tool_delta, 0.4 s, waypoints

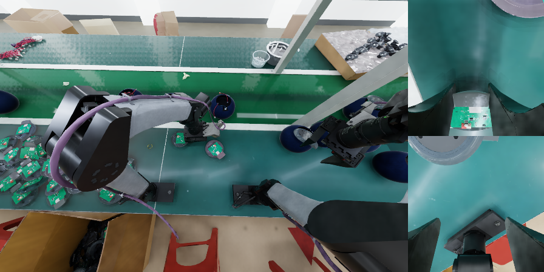R 387 386 104, 14 98 13, 69 0 -73, 76. L -63 539 214, 13 99 -7, 0 -7 -100, 38. Camera 1145, 0 92 39, 100 0 0

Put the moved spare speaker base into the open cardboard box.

R500500500500500500501 L515493446506505501462
